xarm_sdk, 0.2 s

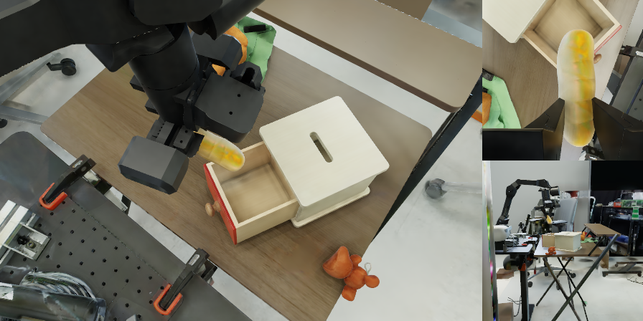R 384 -48 214, 11 -2 -99, -95 -31 -9, 19. Camera 243 -241 610, 34 29 -90, 65 -76 0
arm.set_servo_cartesian([383.7, -48.2, 214.3, -174.5, -3.2, -72.2])
arm.set_gripper_position(183)

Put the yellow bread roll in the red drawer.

arm.set_servo_cartesian([404.9, -74.8, 206.4, -176.6, 6.1, -85.0])
arm.set_gripper_position(124)
